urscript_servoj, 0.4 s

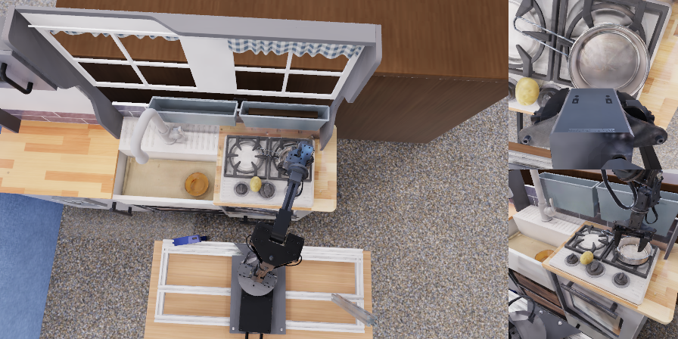R joints -17 13 14 4 67 -30, 306 -79 84, -5 7 -100, 22 -97 -8, 51. Camera 76 17 1045, 22 2 -98, 8 -100 0
servoj([-0.3029, 0.2308, 0.2389, 0.0752, 1.1619, -0.5320])
rq_move(22)

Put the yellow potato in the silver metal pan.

servoj([0.1499, 0.0639, 0.4938, -0.1326, 1.0820, -0.4910])
rq_move(4)
